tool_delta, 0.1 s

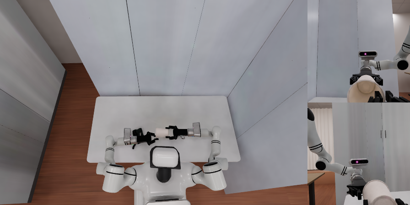R 85 1135 385, -100 9 3, 3 0 100, 54. L 13 1144 354, 99 -9 8, 8 -1 -100, 16. Camera 1398, -1 88 48, 100 1 0

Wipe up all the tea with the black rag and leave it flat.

R499500495500500500491 L501500474500500500501
